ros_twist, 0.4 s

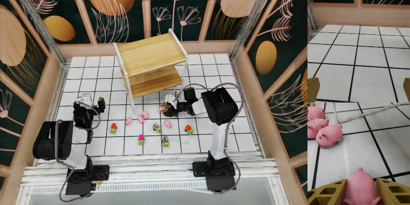R 340 -77 17, 17 89 -42, 98 -19 0, 31. L 361 312 106, 97 5 -23, 6 -100 2, 93. Camera -178 -9 967, 51 -2 -86, -3 -100 0

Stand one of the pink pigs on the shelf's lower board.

right_twist: {linear: {x: 0.001, y: 0.000, z: 0.000}, angular: {x: 0.00, y: 0.00, z: -0.01}}
right_gripper: {position: 0.011}
left_twist: {linear: {x: 0.000, y: 0.000, z: 0.000}, angular: {x: 0.00, y: 0.00, z: 0.00}}
left_gripper: {position: 0.093}
